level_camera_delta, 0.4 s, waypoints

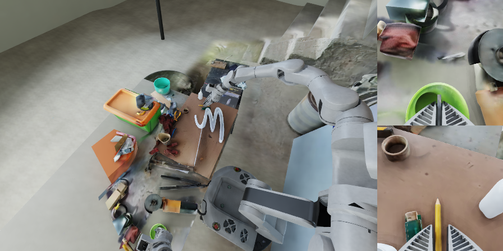R 131 992 806, -47 88 6, 11 0 99, 17. L -148 925 -43, -25 93 28, 36 -18 91, 4. Camera 1007, 0 85 52, 100 0 0

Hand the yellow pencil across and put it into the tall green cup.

R501499499500500499501 L500500500500500500496
